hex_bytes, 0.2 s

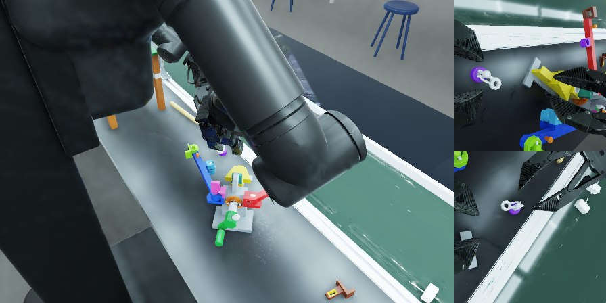R 1 622 709, 13 88 45, 95 2 -30, 32. L -24 664 825, 27 69 -67, -93 1 -37, 40. Camera 717, 0 66 75, 100 0 0

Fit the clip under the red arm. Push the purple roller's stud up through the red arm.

8B366696589C88765FA5F7D18007F78017F87F493E
